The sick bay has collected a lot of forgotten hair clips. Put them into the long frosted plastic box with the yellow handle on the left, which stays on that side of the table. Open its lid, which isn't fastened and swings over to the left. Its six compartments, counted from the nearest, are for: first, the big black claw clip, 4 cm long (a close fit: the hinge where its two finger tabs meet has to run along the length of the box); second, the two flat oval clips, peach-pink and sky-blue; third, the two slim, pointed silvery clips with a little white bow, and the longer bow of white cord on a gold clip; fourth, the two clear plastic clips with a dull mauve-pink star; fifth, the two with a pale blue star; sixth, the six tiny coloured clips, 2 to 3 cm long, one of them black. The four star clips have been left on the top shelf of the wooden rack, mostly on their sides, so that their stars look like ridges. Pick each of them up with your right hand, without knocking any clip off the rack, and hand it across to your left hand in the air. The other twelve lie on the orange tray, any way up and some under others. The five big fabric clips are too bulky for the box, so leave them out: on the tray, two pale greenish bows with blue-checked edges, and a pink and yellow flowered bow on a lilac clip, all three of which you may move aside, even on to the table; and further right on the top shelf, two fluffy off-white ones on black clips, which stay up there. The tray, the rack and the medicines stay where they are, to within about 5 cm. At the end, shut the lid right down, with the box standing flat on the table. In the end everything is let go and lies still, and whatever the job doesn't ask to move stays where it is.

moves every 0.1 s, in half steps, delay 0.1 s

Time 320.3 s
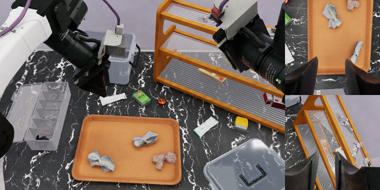C550 R547586367468522592575447539024 L479630365567574492496493400039

R557544507443516513500
R551546516445516514500
R548546520447516516500
R544552525449514516500
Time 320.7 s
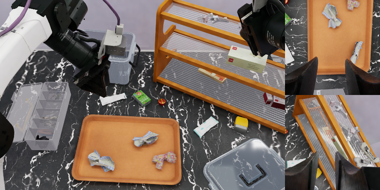C550 R557583370474535590583460539024 L479630365567574492496493400039

R540556529449514518500
R537560533451514518500
R533560537453516518500
R529564538453514518500
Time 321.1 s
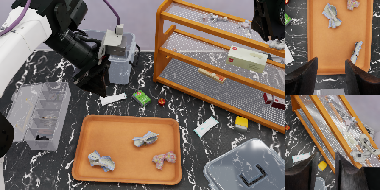C550 R564584377478546586589474537024 L479630365567574492496493400039

R529562536455514518500
R527562534459514515500
R524560528461514515500
R522558524463512513500
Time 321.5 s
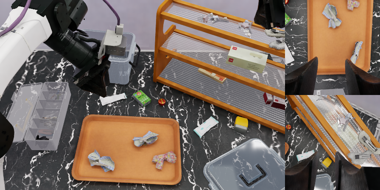C550 R568587384481555581593485532024 L479630365567574492496493400039

R522554522465512513500
R520556522467510513500
R518560521467508511500
R514564523469506511500
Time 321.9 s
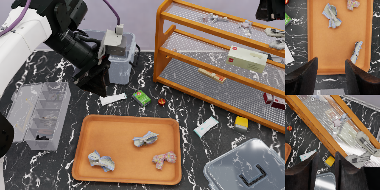C550 R571589389482559578596492528024 L479630365567574492496493400039

R512564525471506508500
R509560515474504506500
R507558513476502504500
R507554511480502504500
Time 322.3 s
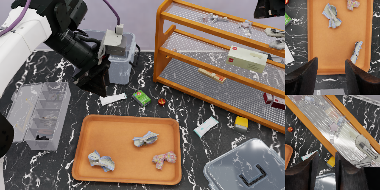C550 R572592394482563575597496526024 L479630365567574492496493400039

R505550516482500503500
R505552518482500501500
R506552520484500501500
R505552518484500501500
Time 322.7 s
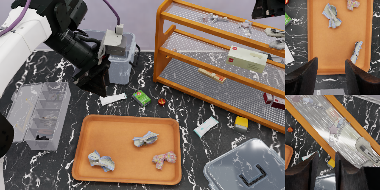C550 R571593396482564575597497526024 L479630365567574492496493400039

R505552514484500501500
R505552516484500501500
R505552516484500501500
R505550516484500501500
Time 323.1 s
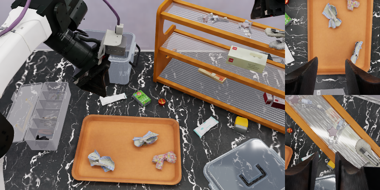C550 R571595397482564574597497526024 L479630365567574492496493400039

R505542512486500501500
R506534505488500501500
R506534500488500501500
R506536498486500501500
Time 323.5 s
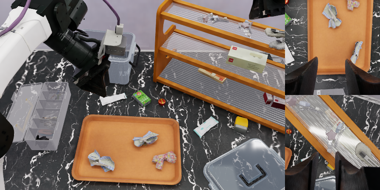C550 R572596399482564574597498525024 L479630365567574492496493400039

R506536500486500501500
R504532500488500501500
R502526500490500501500
R500512498
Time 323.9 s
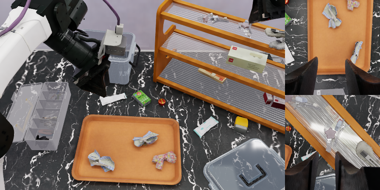C550 R572600399482568571597500525024 L479630365567574492496493400039

R500502496
hold
hold
hold
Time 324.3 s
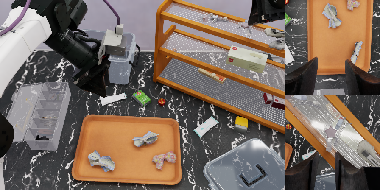C550 R572600399482569570597500525024 L479630365567574492496493400039

R500506502
R500512506
R501514508
R501492510510500499500
R501472510518500499500
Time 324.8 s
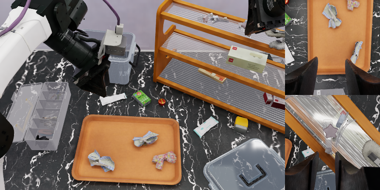C550 R572609399481575564597503525024 L479630365567574492496493400039

R501462508522500498500
R502464506520500498500
R500466506518500499500
R501470508516500499500
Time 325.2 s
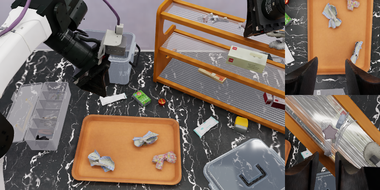C550 R572610399481574565597502525024 L479630365567574492496493400039

R500476506516500499500
R502480504514500499500
R502484502512500497500
R502490502510500497500
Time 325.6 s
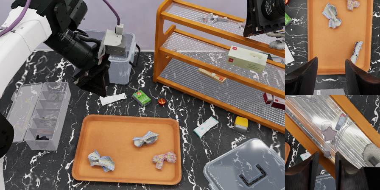C550 R572610400481572567597502526024 L479630365567574492496493400039

R502494502510500497500
R502494502508500497500
R502494502506500498500
R502498502
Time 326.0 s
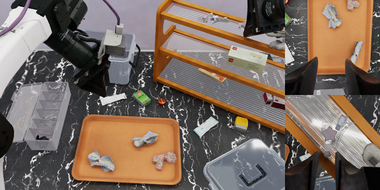C550 R572610400481570569597501526024 L479630365567574492496493400039

R502502502
R502504502
R502508500
R502510500
